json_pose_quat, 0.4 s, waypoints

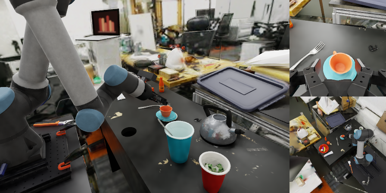R 582 -63 111, 74 14 -65, 18 -98 -1, 67. Camera 206 -642 462, 42 80 -43, 87 -49 -9
{"arm": {"position": [0.582, -0.063, 0.111], "rotation": [0.042, -0.906, -0.082, -0.414], "gripper": 0.067}}

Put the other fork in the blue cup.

{"arm": {"position": [0.574, -0.036, 0.142], "rotation": [-0.001, -0.913, 0.015, -0.407], "gripper": 0.062}}
